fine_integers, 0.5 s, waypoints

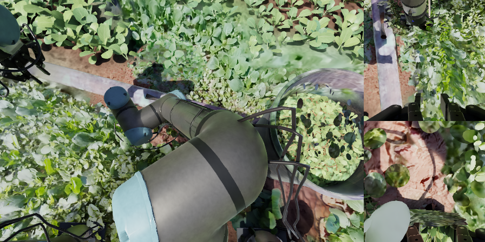R 455 174 285, 0 1 -100, -81 59 1, 44. L 529 430 595, -7 -16 -99, -91 42 0, 34. Camera 166 -50 1135, 37 3 -93, 3 -100 -2
45548,17403,28516,14178,-28023,-141,4396,52903,43037,59517,16075,-25258,1437,3350

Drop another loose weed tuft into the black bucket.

45531,17412,28370,14160,-28037,-116,399,52884,43047,59519,16078,-25264,1431,3296
